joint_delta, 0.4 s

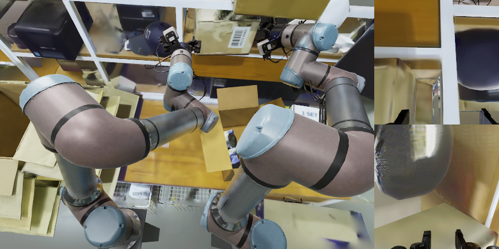R joints 66 -75 95 -151 -47 -112, 750 -233 521, 71 44 -55, -59 -5 -81, 33. L joints 52 -70 109 -198 -50 -12, 720 73 508, 96 7 -26, -7 100 1, 87. Camera -17 3 1090, 49 3 -87, 8 -100 1

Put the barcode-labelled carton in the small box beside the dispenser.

R498506494502502497499 L538490536414365781463
